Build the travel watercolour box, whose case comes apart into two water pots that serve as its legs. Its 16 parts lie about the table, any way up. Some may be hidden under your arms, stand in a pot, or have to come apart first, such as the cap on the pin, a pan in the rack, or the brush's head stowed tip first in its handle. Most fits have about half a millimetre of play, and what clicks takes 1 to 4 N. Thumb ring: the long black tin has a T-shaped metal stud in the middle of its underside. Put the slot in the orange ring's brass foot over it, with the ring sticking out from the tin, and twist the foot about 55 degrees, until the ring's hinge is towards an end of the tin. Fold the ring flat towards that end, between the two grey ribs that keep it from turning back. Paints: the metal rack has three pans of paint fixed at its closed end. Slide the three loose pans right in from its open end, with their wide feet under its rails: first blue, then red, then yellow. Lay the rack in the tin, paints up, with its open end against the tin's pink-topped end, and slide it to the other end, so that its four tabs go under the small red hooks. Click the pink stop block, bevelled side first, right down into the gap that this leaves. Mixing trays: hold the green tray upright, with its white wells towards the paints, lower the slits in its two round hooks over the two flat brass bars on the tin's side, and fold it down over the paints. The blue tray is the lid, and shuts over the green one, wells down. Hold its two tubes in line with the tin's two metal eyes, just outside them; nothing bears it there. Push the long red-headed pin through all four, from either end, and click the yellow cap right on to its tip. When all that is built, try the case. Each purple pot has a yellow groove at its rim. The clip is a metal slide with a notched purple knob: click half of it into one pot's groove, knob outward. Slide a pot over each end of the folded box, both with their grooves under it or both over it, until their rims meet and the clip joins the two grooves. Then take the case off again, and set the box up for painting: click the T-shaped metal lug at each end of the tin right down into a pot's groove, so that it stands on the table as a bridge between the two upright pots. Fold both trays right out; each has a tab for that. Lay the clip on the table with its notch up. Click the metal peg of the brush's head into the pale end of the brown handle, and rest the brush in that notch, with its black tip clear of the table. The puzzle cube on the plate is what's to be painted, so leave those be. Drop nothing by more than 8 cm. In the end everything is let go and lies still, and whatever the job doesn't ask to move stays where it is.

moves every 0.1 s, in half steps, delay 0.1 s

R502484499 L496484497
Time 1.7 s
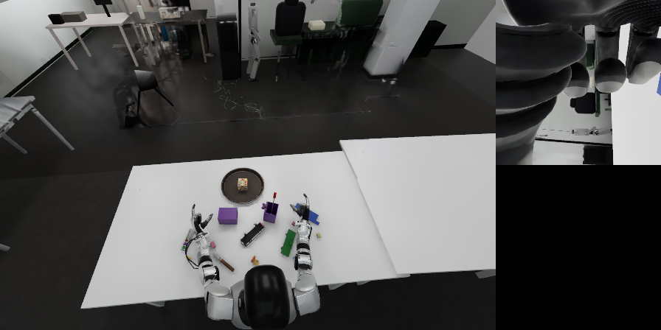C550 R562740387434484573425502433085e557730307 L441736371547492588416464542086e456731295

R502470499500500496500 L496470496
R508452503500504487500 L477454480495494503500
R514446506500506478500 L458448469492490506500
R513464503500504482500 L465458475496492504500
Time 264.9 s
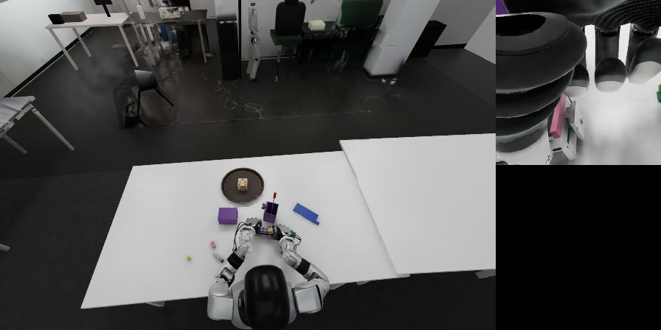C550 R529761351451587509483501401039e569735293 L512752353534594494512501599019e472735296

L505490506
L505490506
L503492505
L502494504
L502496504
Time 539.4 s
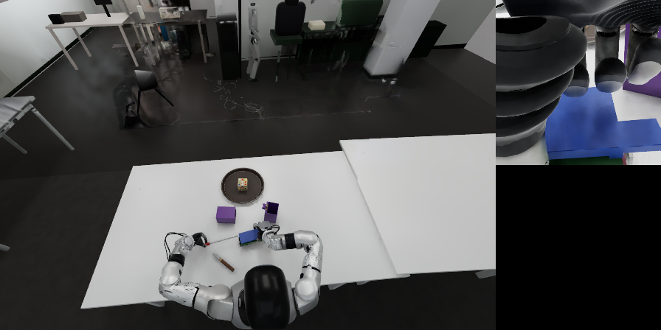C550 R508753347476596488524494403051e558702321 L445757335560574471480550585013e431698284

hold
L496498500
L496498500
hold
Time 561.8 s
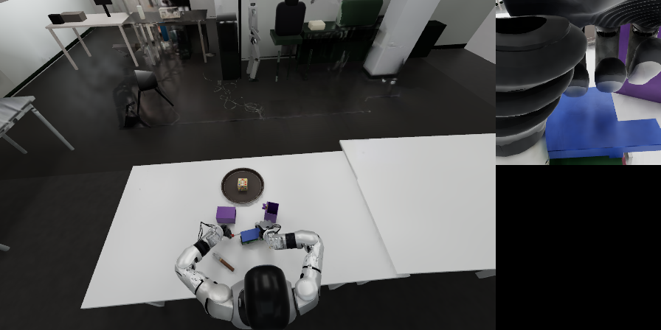C550 R510753348477597490521495402051e559702320 L475757346558577473475549583013e440703300

R490504494 L521496503504506494490
R490504494 L521496503504506494490
R490504494 L521496503504506494490
R490504494 L521496503504506494490
R490504494 L521498503504506494490
R490504494 L521496503504506494490
R490504494 L521496503504506494490
R490504494 L521496503504506494490
R490504494 L521498503504506494490
R490504494 L521496503504506494490
R490504494 L521496503504506494490
R490504494 L521498503504506494490
R490504494 L518496500504506494490
R491502491 L515496499504506494490
R491502491 L512496496504506494490
R491500491 L507496496502506495490
R491500491 L509498496502506495490
R491500491 L509498496500506496490
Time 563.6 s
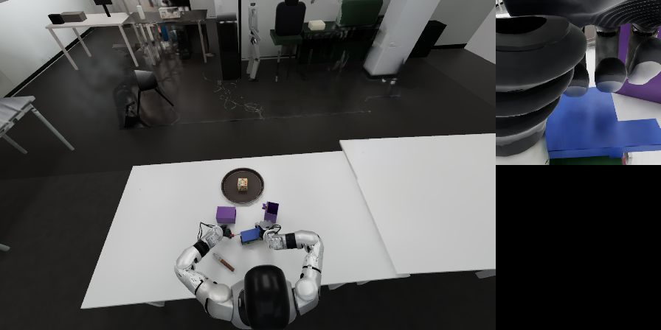C550 R510753348477597490521495402051e559702320 L475757346559576473476548584013e439703299

R492500493498494501490 L510496497500504496490
R491500495498492501490 L512498496
R491500495498492501490 L512498496
R491498495500494500490 L513496498
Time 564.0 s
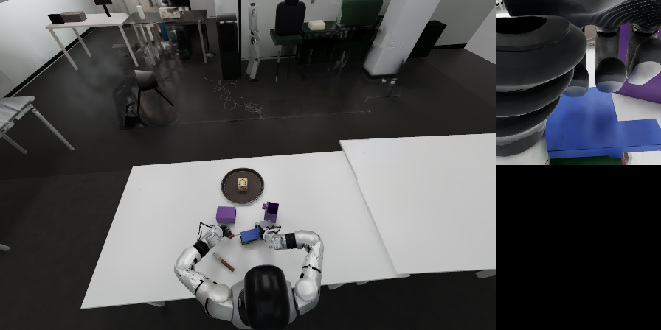C550 R510753348477597490522495402051e559702320 L475757346559576473476549584013e439703299

R490498494500498500490 L513496498
R489498492500500500490 L513498500
R490498489498502501490 L512496501
R490498489498504501490 L512496501
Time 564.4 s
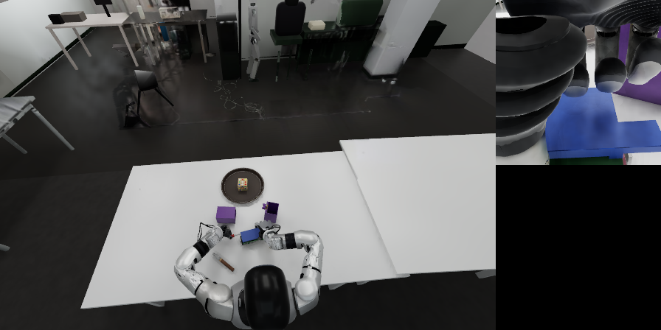C550 R510753348478597491521495402051e559702320 L475757346559576473476548584013e439703299

R491500491497504504490 L512496501
R491502491496502506490 L512496501
R492502493497498508490 L512498501
R490502494495496509490 L513498500
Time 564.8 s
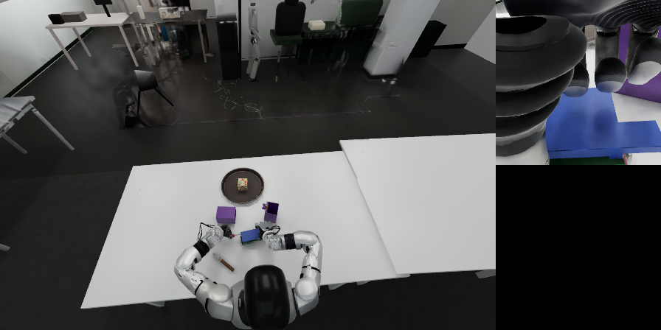C550 R510753348478597492519496402051e558703320 L476757346559576473476548585013e439703299

R491502495496494506490 L513498500
R490502498498492505490 L513498500
R490502498499490503490 L514496502
R488500499498490501490 L514498502
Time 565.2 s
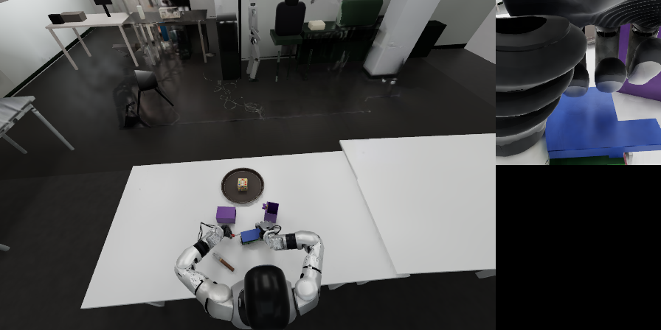C550 R511753348476597490520495402051e559703320 L476757346559576473476548584013e439704300

R489500496498494501490 L514498502
R488500495 L514496502
R488500493 L514496502
R490502494 L514496502
